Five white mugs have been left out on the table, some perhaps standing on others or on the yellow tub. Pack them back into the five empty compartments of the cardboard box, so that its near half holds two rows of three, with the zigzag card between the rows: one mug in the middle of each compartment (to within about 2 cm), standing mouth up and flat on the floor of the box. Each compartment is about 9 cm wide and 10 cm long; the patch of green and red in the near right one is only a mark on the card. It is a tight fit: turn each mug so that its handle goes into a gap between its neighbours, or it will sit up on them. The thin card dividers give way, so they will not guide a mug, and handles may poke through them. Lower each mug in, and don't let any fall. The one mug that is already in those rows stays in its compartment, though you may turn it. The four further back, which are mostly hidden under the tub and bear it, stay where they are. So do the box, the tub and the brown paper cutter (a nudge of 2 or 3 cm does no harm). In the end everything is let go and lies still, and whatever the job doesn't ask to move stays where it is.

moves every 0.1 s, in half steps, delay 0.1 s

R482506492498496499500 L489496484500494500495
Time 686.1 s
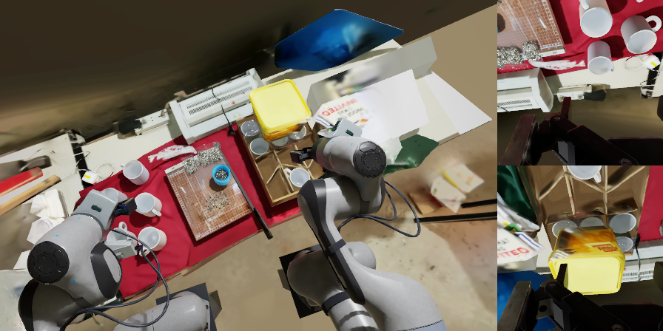C569 R548706342487588545404500472088e578663195 L403704298487587548404501472088e460663158

R463512486496492499500 L475490468500486500495
R422524470492482497493 L447480432500470500485
R387534454491476497493 L425470397500456500489
R355542442486470498488 L405458366501444503478
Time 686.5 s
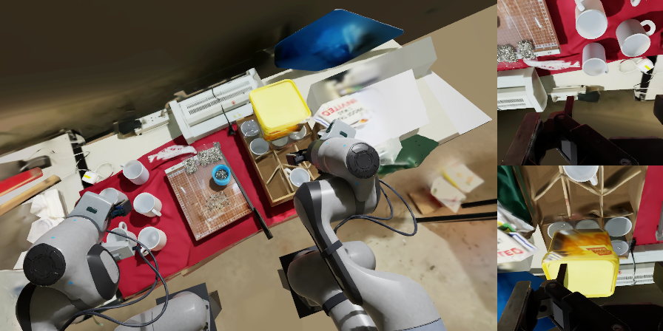C569 R541709339486589543406502465081e580663196 L397704294484587546407502463072e465665159

R340546435484468497495 L398448348501438504487
R335548433484466497490 L398446342501436504476
R335550433482466496494 L400448343501436504487
R334550435482466496489 L399450347501436504476
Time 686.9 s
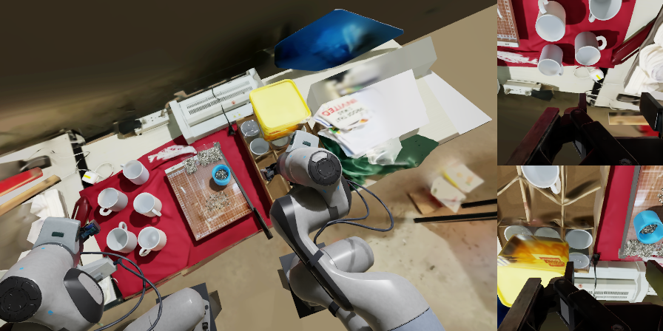C569 R518716329483592534414503449071e585660202 L381698273469587538423501437047e478671162

R333550438483466494494 L400454349499436502488
R329546443485466495489 L403456354499438502478
R327544445485466493495 L405456359498438499489
R325544444484468492489 L424464386498450499485
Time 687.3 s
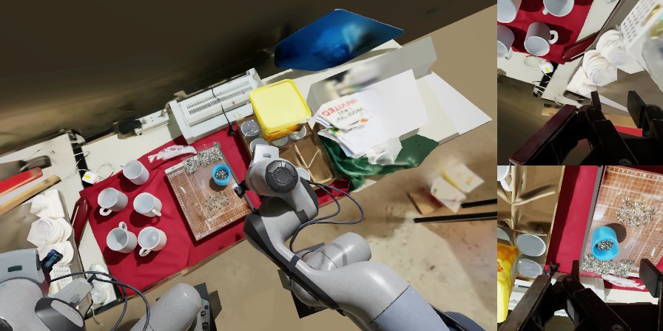C569 R495724319481595526426503433060e585652213 L366692251457586528446501416025e488672168

R323544443484468492494 L438472412496460499495
R321544443484468492489 L460482449495474496500
R320546445484468491494 L477488473495484496500
R319548442484468491490 L487492487496492499500
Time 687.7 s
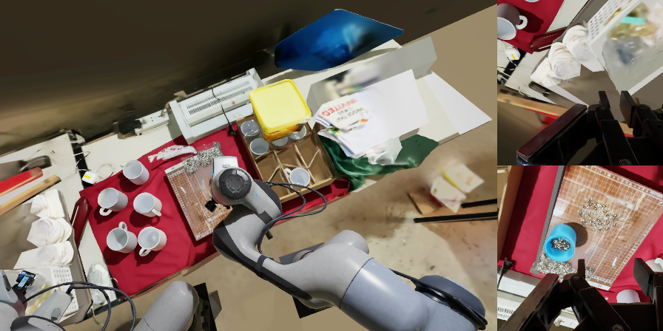C569 R472731310483597518439504421049e575642228 L360689242454586522459501409020e491670174

R317548442482468490494 L493492489496494499500
R317548442484468491490 L495492490496494499500
R319548442485466489494 L495492490498494499500
R320548447489466488489 L496492492
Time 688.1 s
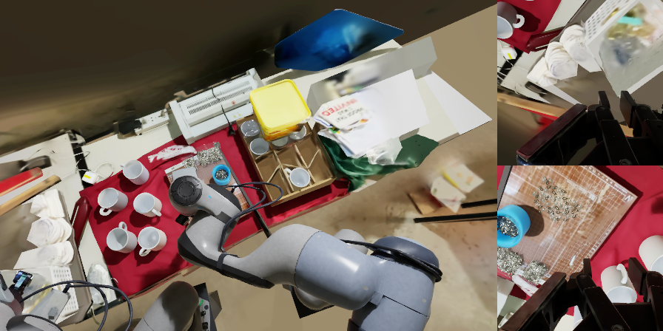C569 R448738300486599508454501411039e558637244 L359689241454586520460500408020e491668175

R321548449492466487494 L499496496
R323548448492466485489
R326550447493466483494
R331548450493468483490
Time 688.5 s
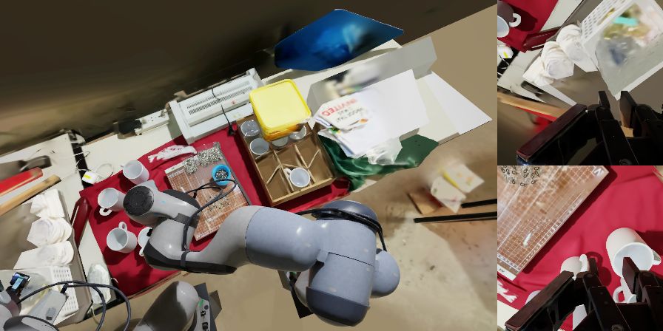C569 R424746290491600503473501404028e538639260 L359688240454587519462500408020e490668175

R335546452495470484494
R362536465496478486493
R389526474497484489500
R430512489501492492500
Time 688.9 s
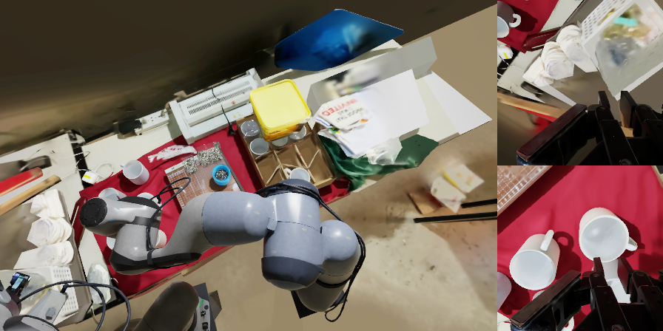C569 R404753283498600499487499401020e521648271 L359688240454587519462500408020e490668175

R461500502502496494500
R482490509
R494486511
R497486508505500497500
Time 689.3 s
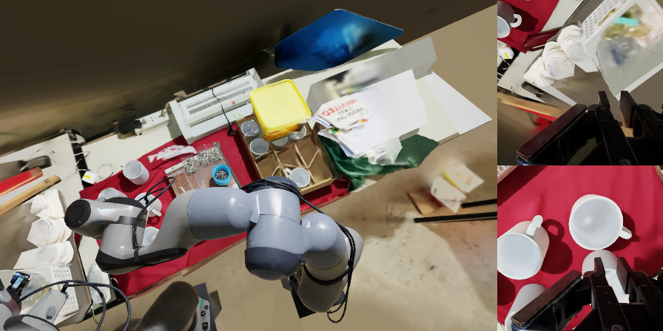C569 R399754282499600497489497401020e514653274 L359688241454587519461500408020e490668175

R500490506505500497500
R499494504
R499496502
hold
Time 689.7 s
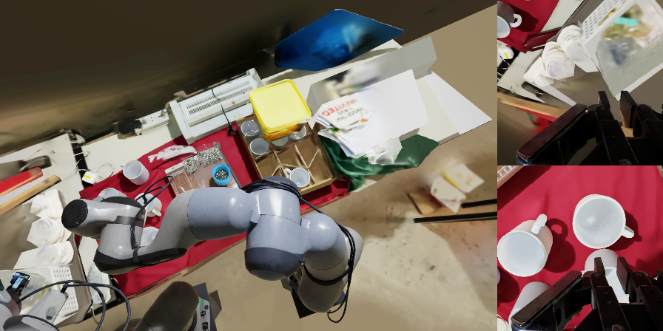C569 R399753283500600499489500401020e514653274 L359688241454587519461500408020e490668174

hold
hold
hold
R506522500
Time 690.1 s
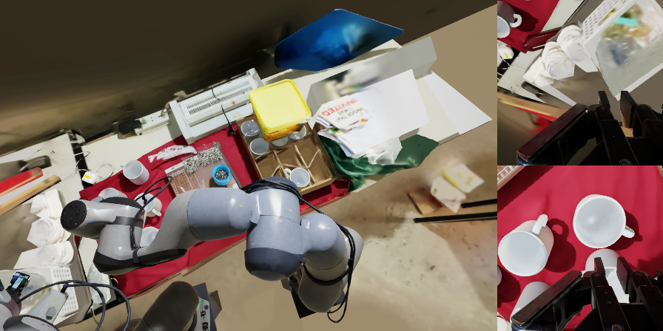C569 R399753283500600500489500401020e514653274 L359688241454587519461500408020e490668174

R515544501500498500500
R523570499
R532590500501496503500
R532588500501496504500
R529590501
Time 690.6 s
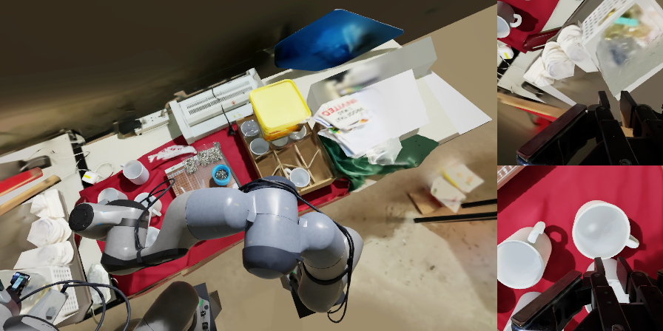C569 R402763282502600500490500400020e513654275 L359688241454587519461500408020e490668174

R525584502501496504500
R518566504
R511560504
R508552503
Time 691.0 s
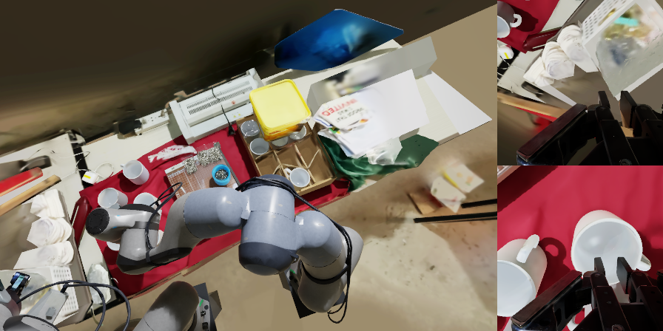C569 R405774282502600500492500400020e511656277 L359688241454587519461500408020e490668174

R504546501
R504542501
R502536501
R502530501
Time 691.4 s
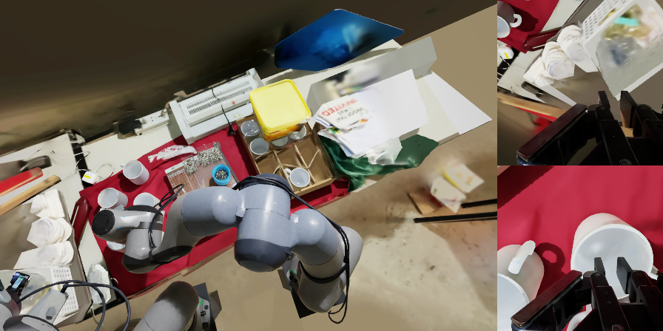C569 R405780282502600500492500400020e509658278 L359688241454587519461500408020e490668174

R504526501
R504524501
R504522501
R504522501
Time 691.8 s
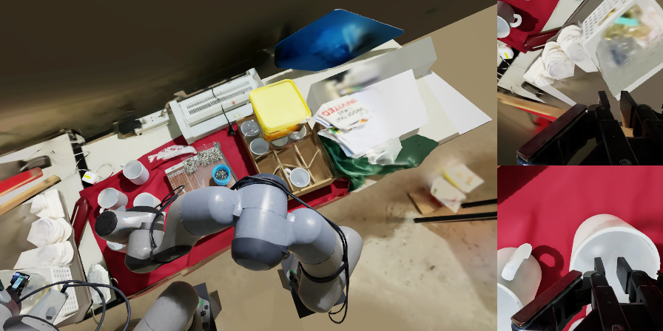C569 R405784282502600500492500400020e508659279 L359688241454587519461500408020e490668174

R504518501
R504512501
R504508501
R504504501
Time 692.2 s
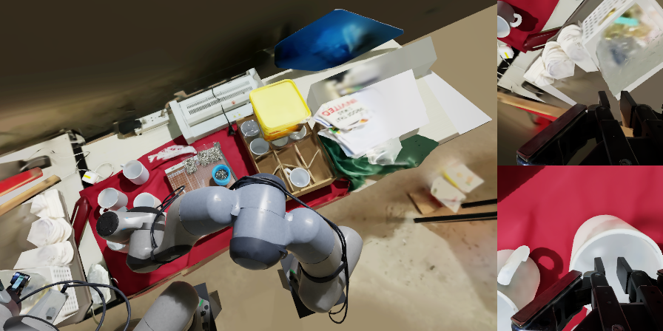C569 R405785282502600500492500400020e507660279 L359688240454587520461500408020e490668174

R504504501501500504540
R506502502501500503540
R506500500501500503540
R506496500502500501540
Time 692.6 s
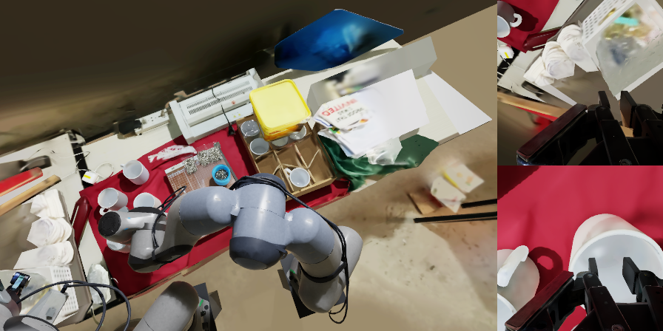C569 R404786282500600500492500400042e507660279 L359688240454587520461500408020e490668174

R509500503500502500540
R509498503501502498540
R509498503501500498540
R508498503501500498540
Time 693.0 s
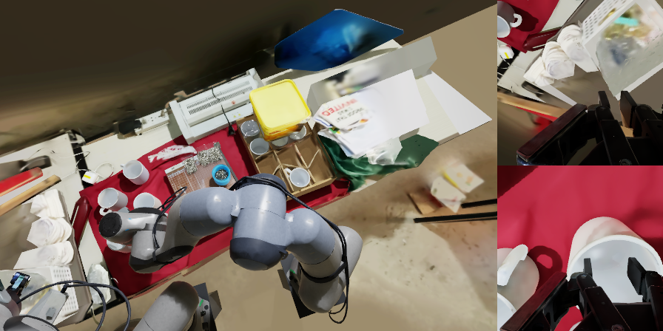C569 R405786282499600500492500400042e507660279 L359688240454587519461500408020e490668174

R506498502501500498540
R506498502501500498540
R504498501501500498540
R504498501501500498540
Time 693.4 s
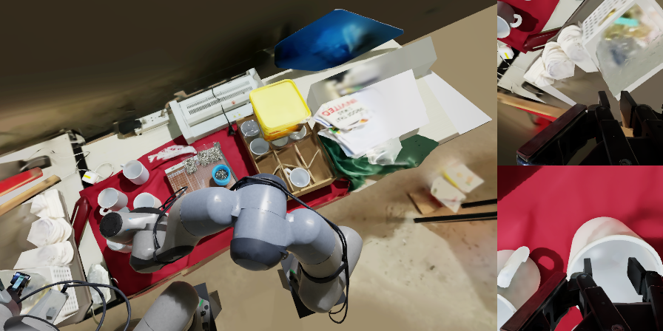C569 R405786283499600500492500400042e508659278 L359688240454587519461500408020e490668174

R503498499501500498540
R503498499500500500540
R503498499500500500540
R503478499500504500540
R501456498500508500540
R508412503500516500540
R513370506499524502540
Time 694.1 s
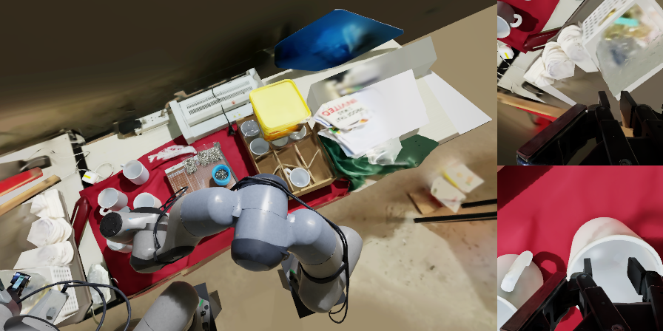C569 R407784283501600502489502401042e510657277 L359688240454587519461500408020e490668174

R537352514497532503540
R562350523494536504540
R601382538494538504540
R631416550494538504540
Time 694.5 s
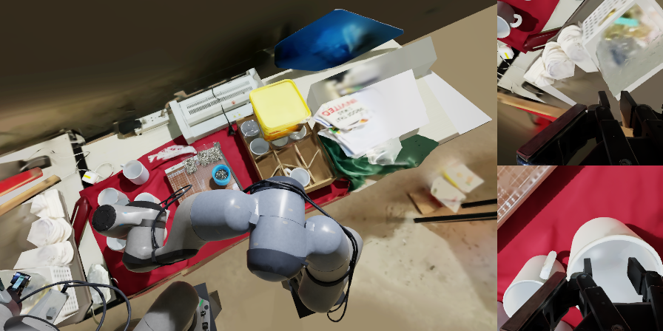C569 R414765288502600502473503404042e520649272 L359688240454587519461500408020e490668174

R651450558496538505540
R661472562496538505540
R658480563497536508540
R654482564497534509540
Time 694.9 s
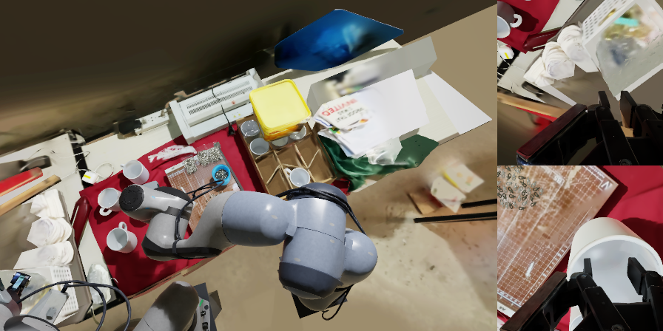C569 R438760298505600501454503411042e536640264 L359688240454587519461500408020e490668174

R649480564498532512540
R644476567500530513540
R642474568500530513540
R641474570503530511540
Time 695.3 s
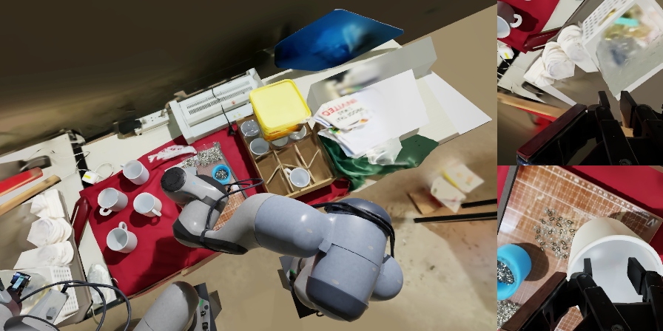C569 R464760309505600500438503421042e549636256 L359688240454587519461500408020e490668174

R639474571503530511540
R638474573503530511540
R636474572502530513540
R636474574502530513540
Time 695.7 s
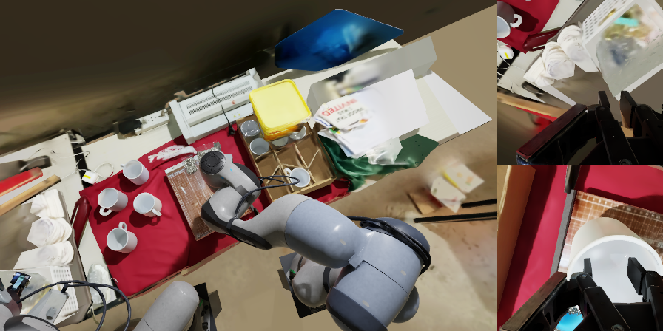C569 R489759320505600499425503434042e559636247 L359688240454587519461500408020e490668174

R637474577503530511540
R638474579503530509540
R638474586506530508540
R643472591506528506540
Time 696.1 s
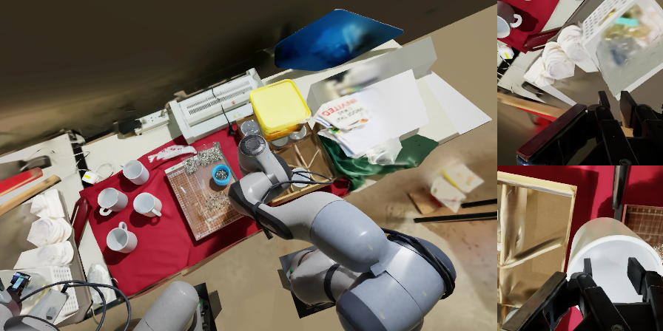C569 R511759330501600497414500449042e565636242 L359688240454587519461500408020e490668174

R643472602508528503540
R643472610506528502540
R639472622506528500540
R634472637506528500540
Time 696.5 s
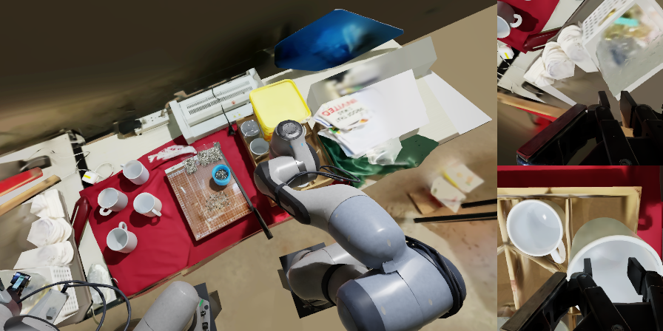C569 R534758341499600498406499466042e566636242 L359688240454587519461500408020e490668174

R626476653505528497540
R624484665503528497540
R615498667501526496540
R610510663501526496540
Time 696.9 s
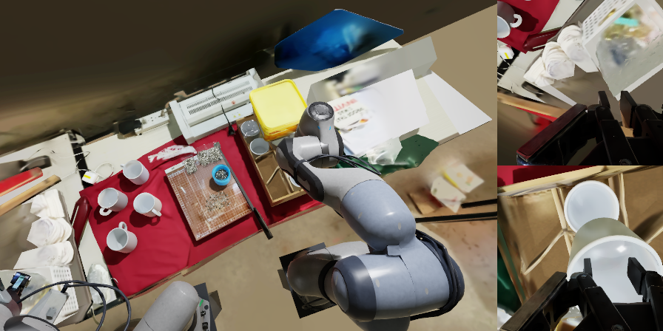C569 R552755357498600500401498483042e565636251 L359688240454587519461500408020e490668174

R581524632501520496540
R551532606501514496540
R522522575503506499540
R503508556504502499540
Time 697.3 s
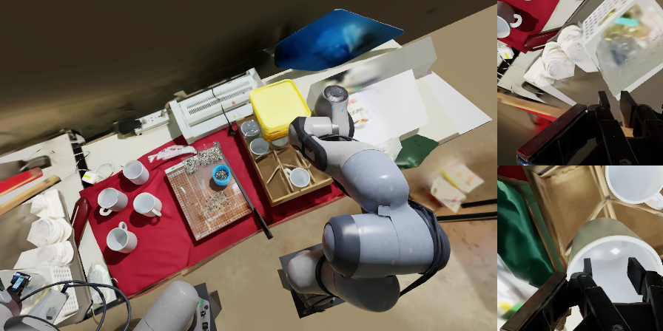C569 R564760368501600498400501493042e563636264 L359688240454587519461500408020e490668174

R497494547506502502540
R494486542508502503540
R494484542508502503540
R495484540508500503540
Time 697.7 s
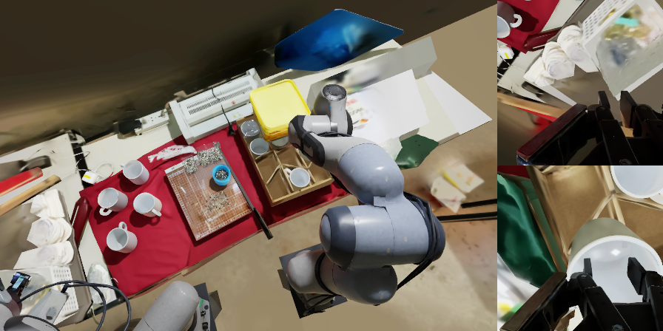C569 R564761370501600498400501493042e562637267 L359688240454587519461500408020e490668174

R495488534506500502540
R494496525501500503540
R495504515499500502540
R498508506499500502540
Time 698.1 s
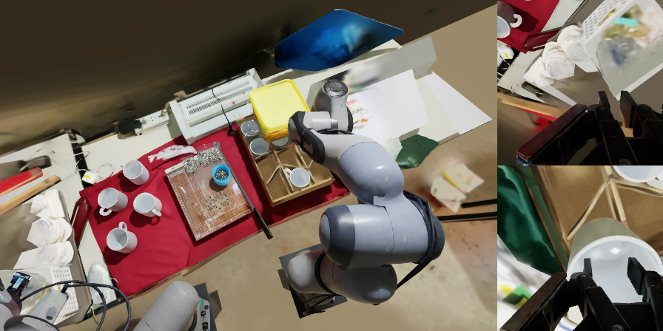C569 R563758374500600501400500494042e562637268 L359688240454587519461500408020e490668174

R502506501498498499540
R503502499500498500540
R501498498500498500540
R501496498502498501540
